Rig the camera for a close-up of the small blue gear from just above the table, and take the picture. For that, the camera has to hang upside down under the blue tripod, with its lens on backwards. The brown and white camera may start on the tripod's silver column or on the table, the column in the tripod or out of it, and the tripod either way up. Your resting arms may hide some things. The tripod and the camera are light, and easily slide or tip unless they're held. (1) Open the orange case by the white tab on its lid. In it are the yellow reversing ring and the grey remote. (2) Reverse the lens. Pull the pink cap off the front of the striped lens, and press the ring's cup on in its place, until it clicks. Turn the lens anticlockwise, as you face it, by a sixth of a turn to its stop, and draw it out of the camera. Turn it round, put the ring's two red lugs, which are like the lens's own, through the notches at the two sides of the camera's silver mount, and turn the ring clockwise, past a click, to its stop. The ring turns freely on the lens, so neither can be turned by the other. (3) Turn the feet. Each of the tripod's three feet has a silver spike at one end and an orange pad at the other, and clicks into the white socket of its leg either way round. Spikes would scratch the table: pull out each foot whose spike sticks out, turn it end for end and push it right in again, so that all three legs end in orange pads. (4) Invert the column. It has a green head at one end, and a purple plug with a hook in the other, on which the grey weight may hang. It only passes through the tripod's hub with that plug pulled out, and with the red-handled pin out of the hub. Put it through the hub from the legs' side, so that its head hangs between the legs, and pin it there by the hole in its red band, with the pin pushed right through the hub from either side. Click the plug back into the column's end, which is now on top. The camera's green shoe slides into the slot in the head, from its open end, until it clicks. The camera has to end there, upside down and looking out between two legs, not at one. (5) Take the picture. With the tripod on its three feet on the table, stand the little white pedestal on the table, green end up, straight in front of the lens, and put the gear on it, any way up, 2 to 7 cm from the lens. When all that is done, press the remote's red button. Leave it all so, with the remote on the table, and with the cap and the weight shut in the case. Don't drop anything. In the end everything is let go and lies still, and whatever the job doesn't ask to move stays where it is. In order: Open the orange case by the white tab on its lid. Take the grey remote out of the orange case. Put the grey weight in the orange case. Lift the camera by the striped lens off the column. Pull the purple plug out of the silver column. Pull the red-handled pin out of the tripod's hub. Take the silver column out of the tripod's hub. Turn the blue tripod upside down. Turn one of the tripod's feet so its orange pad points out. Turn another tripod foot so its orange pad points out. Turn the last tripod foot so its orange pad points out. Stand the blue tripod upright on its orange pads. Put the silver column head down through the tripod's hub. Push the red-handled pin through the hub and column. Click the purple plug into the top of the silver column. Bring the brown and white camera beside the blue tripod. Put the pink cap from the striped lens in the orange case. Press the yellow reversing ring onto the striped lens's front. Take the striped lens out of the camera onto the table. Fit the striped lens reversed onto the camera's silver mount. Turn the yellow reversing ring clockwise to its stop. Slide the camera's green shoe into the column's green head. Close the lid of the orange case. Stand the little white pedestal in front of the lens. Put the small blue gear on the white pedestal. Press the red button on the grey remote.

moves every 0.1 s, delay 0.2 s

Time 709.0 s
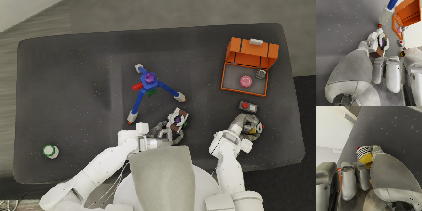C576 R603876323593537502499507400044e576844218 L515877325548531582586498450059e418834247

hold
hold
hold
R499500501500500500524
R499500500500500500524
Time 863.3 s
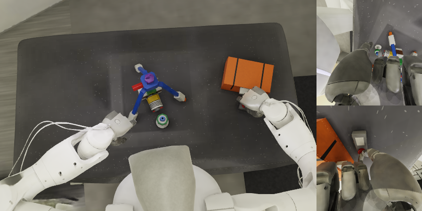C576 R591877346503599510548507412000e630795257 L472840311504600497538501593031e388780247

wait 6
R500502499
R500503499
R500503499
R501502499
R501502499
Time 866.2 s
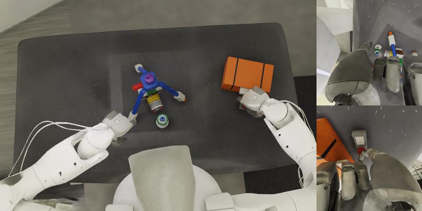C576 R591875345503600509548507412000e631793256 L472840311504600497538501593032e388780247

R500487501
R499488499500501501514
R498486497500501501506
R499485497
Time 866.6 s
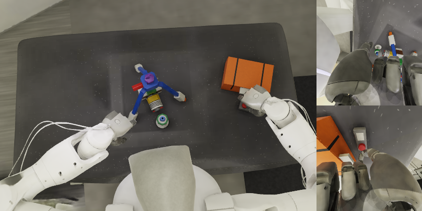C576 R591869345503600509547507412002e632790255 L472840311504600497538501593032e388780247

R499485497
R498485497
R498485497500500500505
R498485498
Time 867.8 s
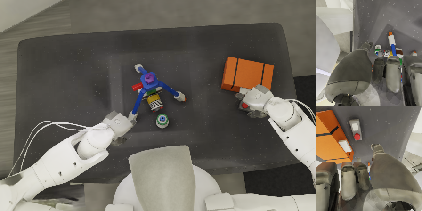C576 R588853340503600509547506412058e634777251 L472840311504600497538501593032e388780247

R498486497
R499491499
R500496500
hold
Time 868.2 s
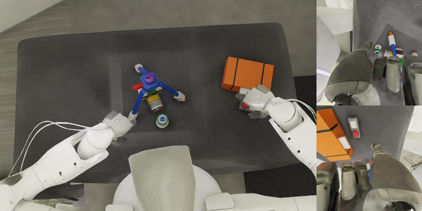C576 R587849339503600509547506412058e634774249 L472840311504600497538501593032e388780247

hold
hold
hold
hold
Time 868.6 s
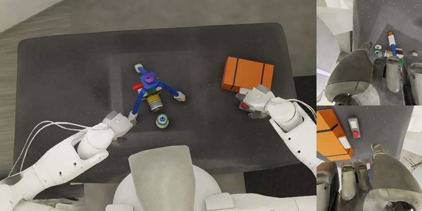C576 R587848339503600509547506412058e634773249 L472840311504600497538501593032e388780247

hold
hold
hold
hold
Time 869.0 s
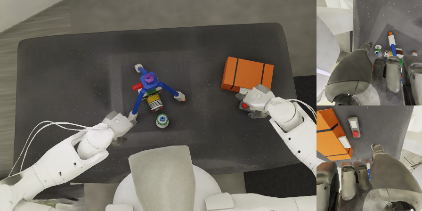C576 R587848339503600509547506412058e634773249 L472840311504600497538501593032e388780247

hold
hold
hold
hold
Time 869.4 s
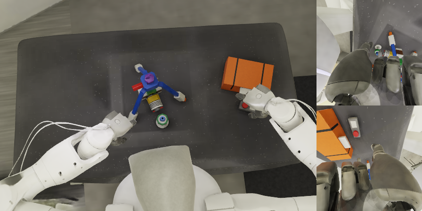C576 R587848339503600509547507412058e634773249 L472840311504600497538501593032e388780247

done
